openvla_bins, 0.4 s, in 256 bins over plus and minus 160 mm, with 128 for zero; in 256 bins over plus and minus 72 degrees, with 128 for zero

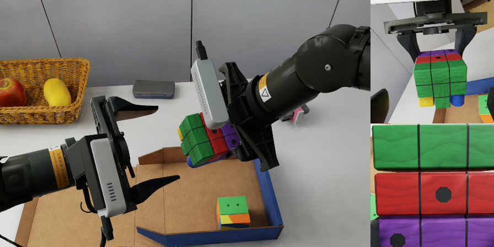R 57 15 539, -44 38 81, -33 -91 25, 71. L -35 28 488, 89 -22 40, 31 93 -18, 99. Camera 652, 0 -66 -75

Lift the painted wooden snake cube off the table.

128 128 128 128 128 129 140 128 127 128 128 128 128 255
